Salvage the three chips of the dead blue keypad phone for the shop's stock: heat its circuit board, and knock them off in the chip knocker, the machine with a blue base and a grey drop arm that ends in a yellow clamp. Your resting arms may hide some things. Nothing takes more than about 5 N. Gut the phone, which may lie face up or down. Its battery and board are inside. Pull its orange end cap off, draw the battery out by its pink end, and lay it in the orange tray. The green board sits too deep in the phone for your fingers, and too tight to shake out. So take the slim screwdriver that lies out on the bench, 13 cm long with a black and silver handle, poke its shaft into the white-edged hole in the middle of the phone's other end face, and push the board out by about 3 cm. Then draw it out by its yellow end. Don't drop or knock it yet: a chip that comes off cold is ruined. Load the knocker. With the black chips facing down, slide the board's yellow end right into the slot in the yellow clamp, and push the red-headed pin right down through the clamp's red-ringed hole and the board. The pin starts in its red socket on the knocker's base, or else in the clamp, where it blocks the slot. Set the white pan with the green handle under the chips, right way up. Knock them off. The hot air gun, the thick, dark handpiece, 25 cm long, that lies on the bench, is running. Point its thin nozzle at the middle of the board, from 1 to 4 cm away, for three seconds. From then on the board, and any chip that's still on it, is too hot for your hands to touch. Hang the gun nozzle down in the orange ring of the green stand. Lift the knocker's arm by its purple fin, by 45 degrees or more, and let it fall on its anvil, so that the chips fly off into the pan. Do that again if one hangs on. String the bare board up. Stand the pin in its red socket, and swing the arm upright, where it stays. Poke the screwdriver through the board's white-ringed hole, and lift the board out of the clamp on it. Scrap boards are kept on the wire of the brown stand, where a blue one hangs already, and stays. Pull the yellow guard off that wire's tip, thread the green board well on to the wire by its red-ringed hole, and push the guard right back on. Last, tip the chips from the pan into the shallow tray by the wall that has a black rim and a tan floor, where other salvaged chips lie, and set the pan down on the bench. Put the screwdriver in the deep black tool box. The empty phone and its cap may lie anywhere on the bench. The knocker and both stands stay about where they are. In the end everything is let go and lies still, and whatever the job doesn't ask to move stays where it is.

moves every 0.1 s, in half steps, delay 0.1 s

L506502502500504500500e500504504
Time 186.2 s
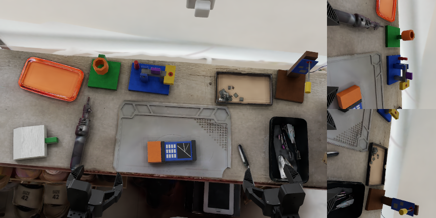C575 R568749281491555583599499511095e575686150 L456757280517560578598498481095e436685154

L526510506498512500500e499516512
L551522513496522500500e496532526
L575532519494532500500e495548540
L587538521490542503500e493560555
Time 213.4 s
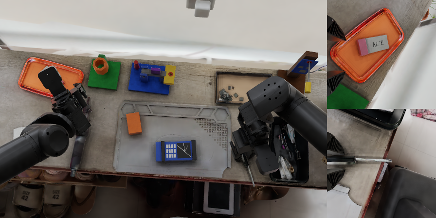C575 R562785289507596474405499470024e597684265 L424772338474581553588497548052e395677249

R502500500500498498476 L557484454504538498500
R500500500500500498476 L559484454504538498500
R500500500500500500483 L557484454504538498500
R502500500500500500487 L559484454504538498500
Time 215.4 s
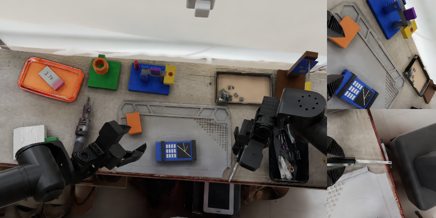C575 R558780292489596475409500541014e614683253 L481768301557571542565493424065e388670242

R492502502500536502490 L556508490506536500508
R490502503500536502490 L555508488506538498506
R490500503500536500490 L556506490506538498508
R488500503500536502490 L554508491506536498506
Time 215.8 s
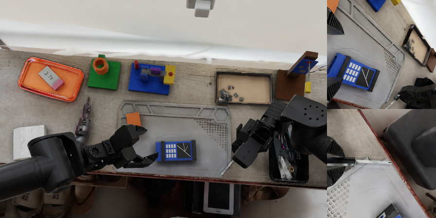C575 R558781293483596479423500564014e617684248 L492770298567570527542495409073e393674247

R488500503500536502490 L556506490506536498508
R492502502500532500490 L548506491506532498506
R492500501500522502490 L534502498506522498500
R494498500500518502490 L528502498504518500506
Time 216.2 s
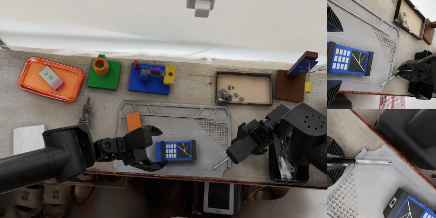C575 R556781293479596484440500580014e619685243 L502772294572568512519497402081e398677253

R496498504500518500490 L526502498504518500500
R494498502500516502490 L528498500504516498500
R494500502500512502490 L520500501502512498500
R498500502500510500490 L518498501502512498500
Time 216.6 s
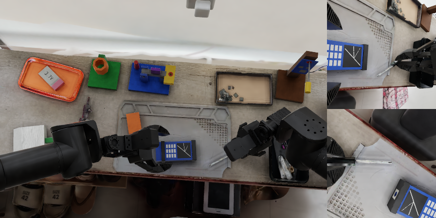C575 R555781294477596486449500586014e620686241 L507774293574568505508499400085e402679256

R496498502500508500490 L512496503502508500500
R492498502500520502490 L508496505
R492500506502532502490 L504496504
R492502504500536502490 L504494502
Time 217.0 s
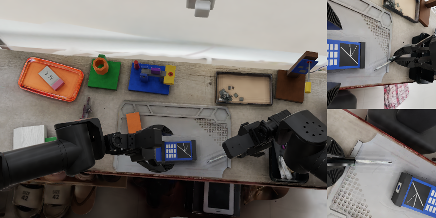C575 R555782294475596489460500592014e620687240 L508774293574567502504499400086e403679258

R490502503500536502490 L502494504
R490500505500536500490 L502494504
R486500503500536500490 L502496502
R490498503500520502490
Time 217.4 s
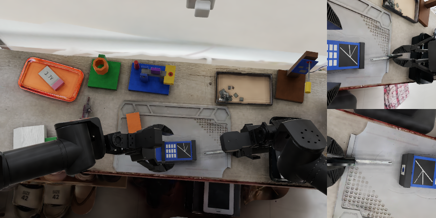C575 R554782295474596496486500599014e620689237 L508774293574567502504499400086e403679258

R492498499
hold
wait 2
L508516501
L512528501
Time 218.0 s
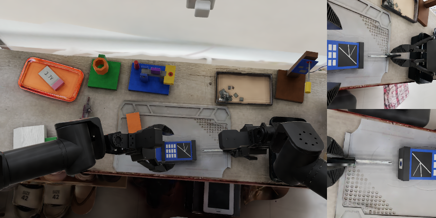C575 R553782295473596497491500600014e619690236 L509774293574567502504500400086e404680258

L514532499
L512528497
L510520497
L504516496
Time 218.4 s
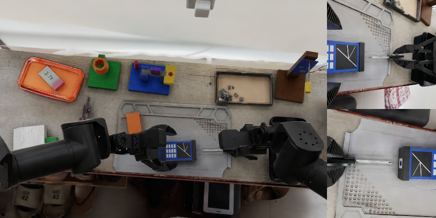C575 R553782295473596497491500600014e619690236 L511779294574567502504500400086e407683259

L500516498
L500518498
L502518496
L502518496
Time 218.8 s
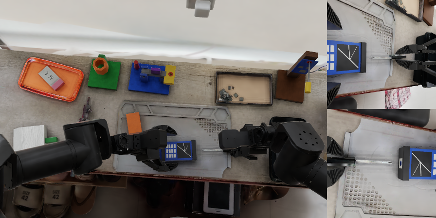C575 R553782295473596497491500600014e619690236 L511781294574567503504500400086e409684259

L502514494
L500508496
L500504496
L502502496
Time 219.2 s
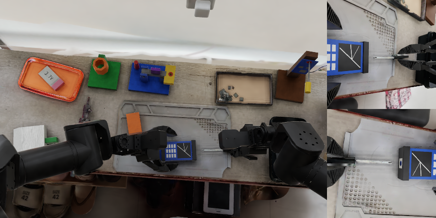C575 R553782295473596497491500600014e619690236 L511783294574567503504500400086e410685259

L502502496
L502502496500500500460
L502500496500500500460
L502500498500500500460
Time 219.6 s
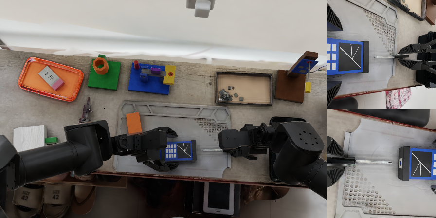C575 R553782295473596497491500600014e619690236 L512783294574567503504500400073e410685259

L500500500500500500460
L498502500500500500460
L500500500500500500460
L500500500500500500460
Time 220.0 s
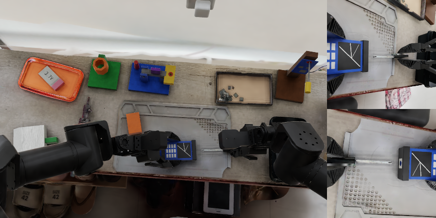C575 R553782295473596497491500600014e619690236 L512783293574567502504500400058e410685259

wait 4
R490502501
R478504501500498498490
R478504501
R486502501
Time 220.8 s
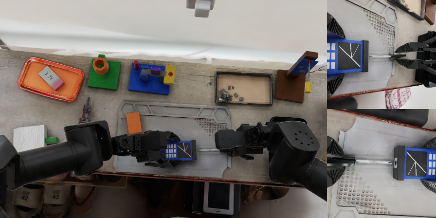C575 R550782295473596497491500600014e617691237 L512783293574567502504500400058e410685259

R492500501
R490500501
R480500499
R474500498
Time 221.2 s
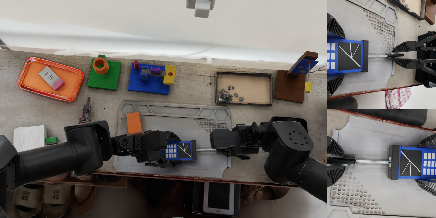C575 R547782296473596497491500600014e616693238 L512783293574567502504500400058e410685259

R474500498
R484500499
R488500499
R488498499
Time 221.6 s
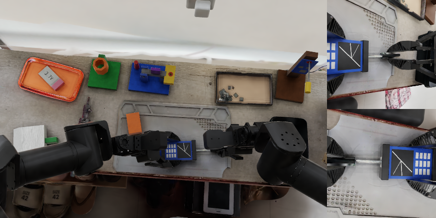C575 R543783295473596497491500600014e613694239 L512783293574567502504500400058e410685259

R484498499
R482498499
R482500499
R486500499
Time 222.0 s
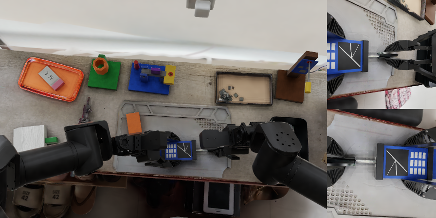C575 R540783295473596497491500600014e612695240 L512783293574567502504500400058e410685259

R494500500
hold
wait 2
R524500500
R546500501
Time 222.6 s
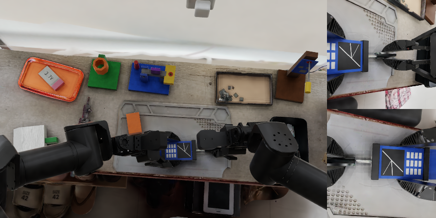C575 R539782295473596497490500600014e611695240 L512783293574567502504500400058e410685259

R560500504
R554500505500502500490
R529498510500518500490
R501496516500530498490
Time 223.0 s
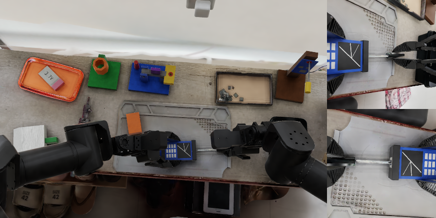C575 R549782296474596498493500600014e616693237 L512783293574567502504500400058e410685259

R477494515500534500490
R473492518500536502490
R475492518498538502490 L500500500500500500522
R473492520500536502490 L500500500500500500522
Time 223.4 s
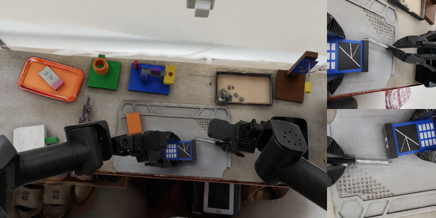C575 R547782300475597504518501598014e611697237 L512783293574567502504500400058e410685259

R475494520500534500490 L500500500500500500520
R479494515500532500490 L500500500500500500511
R485496511500524502490
R494504504500512500490
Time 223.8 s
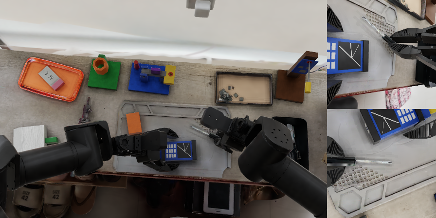C575 R542780303476597510540500592014e603703237 L512783293574567502504500400079e410685259

R498512502500506500490
R500516502
R502516502498506500490
R500516504500506500490
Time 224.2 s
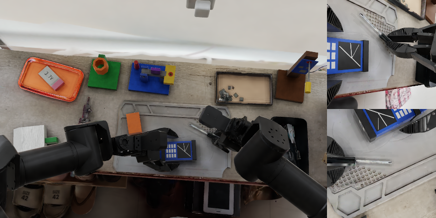C575 R541782304476596511544501590014e600704236 L512783293574567502504500400080e410685259

R502512502
R502506498500502500516
R502500500500500500517
R502500500500500500514
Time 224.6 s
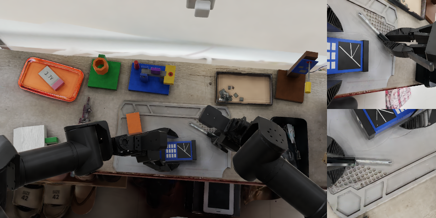C575 R541784304476596512546501589019e599705235 L512783293574567502504500400080e410685259

R502500500500500500507
hold
hold
hold
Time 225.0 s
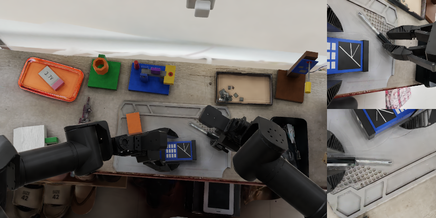C575 R541784304476596512546501589029e599705236 L512783293574567502504500400080e409685259

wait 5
R496466498500498502500 L486470501
R492432497500496504500 L474438500500500504500
R480446499503490510511 L450448503501498508493
R472478494505486516511 L440470502501500510493
R473498486503486516509 L428492497501500512494
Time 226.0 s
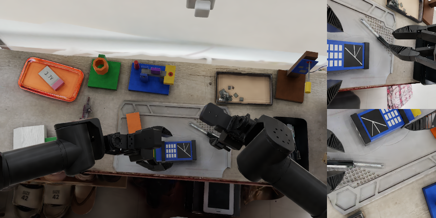C575 R538775304471595512541502591034e602703236 L505776293571570502504499400077e402679257

R473498486503486516513 L430492498501500512492
R471498486503486516510 L428492499501498512494
R473500486503486516507 L430492500501498510495
R467500484503482520512 L460494501
